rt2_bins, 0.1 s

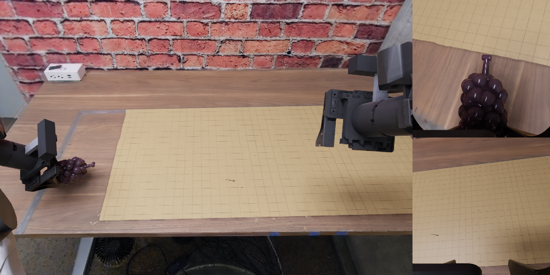R 364 -225 238, 68 3 -73, -6 -99 -10, 74. L 442 453 57, 35 -46 -82, -92 -30 -23, 61. Camera 7 45 641, 69 -1 -72, -2 -100 -1

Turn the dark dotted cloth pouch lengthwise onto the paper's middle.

0 131 135 126 134 136 124 0 121 108 132 128 128 134 185
